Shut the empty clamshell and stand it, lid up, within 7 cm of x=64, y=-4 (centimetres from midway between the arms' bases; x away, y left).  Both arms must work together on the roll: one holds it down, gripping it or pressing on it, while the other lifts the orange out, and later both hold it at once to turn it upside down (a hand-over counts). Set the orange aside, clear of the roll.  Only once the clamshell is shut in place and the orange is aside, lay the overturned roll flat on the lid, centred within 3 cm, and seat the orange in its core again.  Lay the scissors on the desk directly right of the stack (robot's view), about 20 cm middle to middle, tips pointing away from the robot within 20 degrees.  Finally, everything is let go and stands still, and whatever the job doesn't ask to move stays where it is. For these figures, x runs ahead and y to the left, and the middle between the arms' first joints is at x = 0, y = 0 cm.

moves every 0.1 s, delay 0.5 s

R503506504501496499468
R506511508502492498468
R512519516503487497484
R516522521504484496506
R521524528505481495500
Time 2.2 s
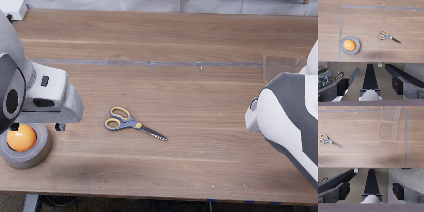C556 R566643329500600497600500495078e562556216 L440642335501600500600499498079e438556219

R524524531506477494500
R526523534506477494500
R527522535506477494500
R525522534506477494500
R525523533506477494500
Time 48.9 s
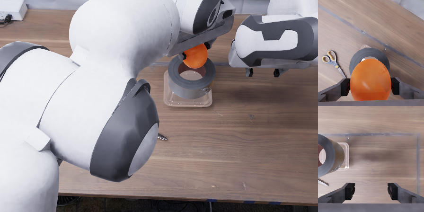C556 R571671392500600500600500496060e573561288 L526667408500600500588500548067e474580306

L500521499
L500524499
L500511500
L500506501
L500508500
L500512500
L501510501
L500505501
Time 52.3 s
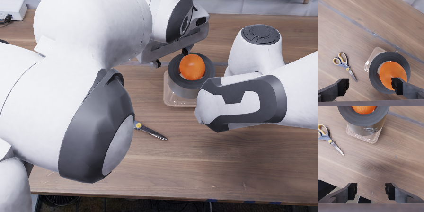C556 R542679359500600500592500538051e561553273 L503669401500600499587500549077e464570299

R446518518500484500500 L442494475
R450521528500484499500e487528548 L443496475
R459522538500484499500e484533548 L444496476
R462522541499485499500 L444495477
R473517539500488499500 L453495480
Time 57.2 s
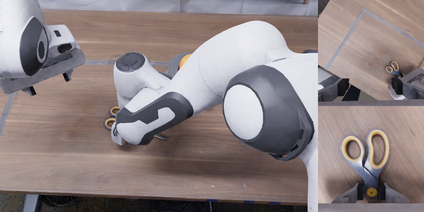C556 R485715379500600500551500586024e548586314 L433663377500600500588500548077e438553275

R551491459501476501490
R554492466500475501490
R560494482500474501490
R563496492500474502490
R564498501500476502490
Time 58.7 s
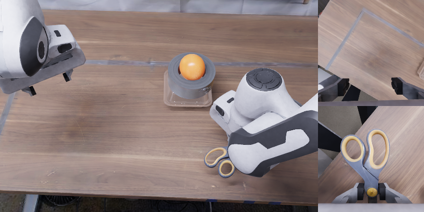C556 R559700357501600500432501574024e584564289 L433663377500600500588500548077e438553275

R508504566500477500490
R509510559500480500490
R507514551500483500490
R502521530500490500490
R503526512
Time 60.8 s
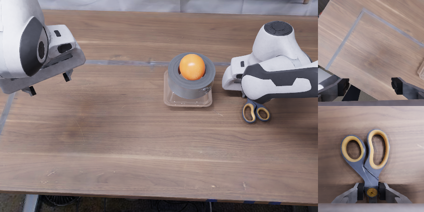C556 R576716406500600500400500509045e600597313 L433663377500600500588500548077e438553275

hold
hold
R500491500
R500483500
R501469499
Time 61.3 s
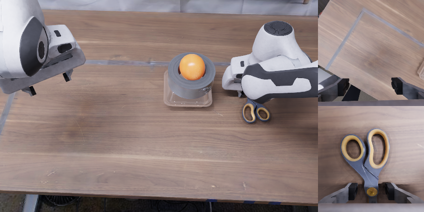C556 R576716406500600500400500509050e600596312 L433663377500600500588500548077e438553275

R501463498
R507458498
R511457498
R513462498
R510469497
R505481498
R503486498
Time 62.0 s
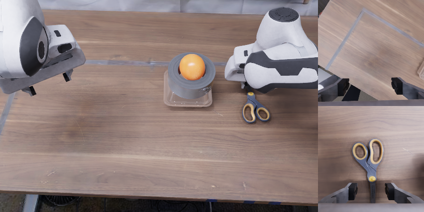C556 R576703407500600500400500509050e600590308 L433663377500600500588500548077e438553275

R501494499
R500497499
hold
hold
hold
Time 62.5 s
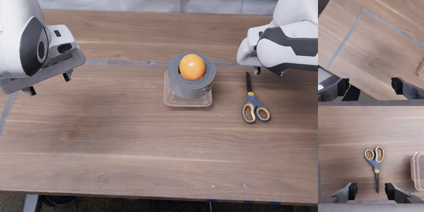C556 R582686406500600500400500509050e600582302 L433663377500600500588500548077e438553275

hold
hold
hold
hold
hold
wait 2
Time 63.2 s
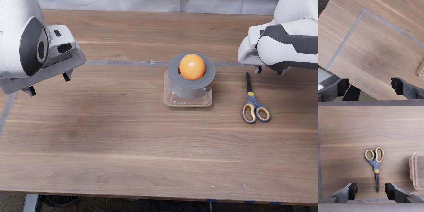C556 R582685406500600500400500509050e600581301 L433663377500600500588500548077e438553275

hold
hold
hold
hold
hold
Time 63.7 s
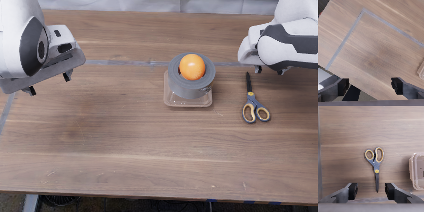C556 R582685406500600500400500509050e600581301 L433663377500600500588500548077e438553275

done
